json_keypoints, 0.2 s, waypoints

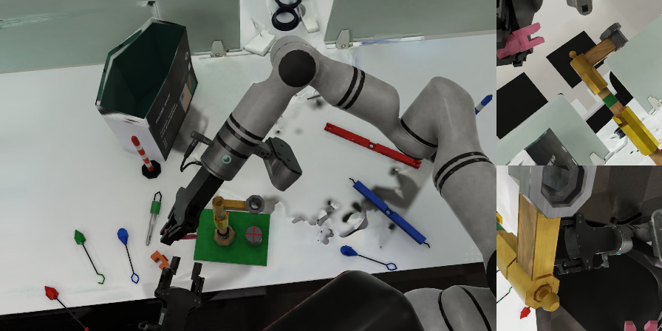R 321 62 320, -15 80 -59, -74 30 60, 14. L 295 73 149, 67 -74 7, -54 -55 -64, 44. Camera 124 49 1017, 30 -20 -93, -57 -82 0
{"right": {"points": [339.7, -33.6, 390.1, 333.6, 57.0, 309.8, 308.7, 66.9, 330.0]}, "left": {"points": [213.9, 161.7, 141.1, 277.7, 55.9, 128.8, 312.0, 91.1, 169.8]}}

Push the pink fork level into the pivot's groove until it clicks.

{"right": {"points": [341.9, -27.8, 392.2, 334.8, 57.8, 307.8, 318.2, 63.5, 317.3]}, "left": {"points": [206.8, 143.5, 133.6, 275.0, 41.5, 113.6, 313.2, 81.0, 148.9]}}
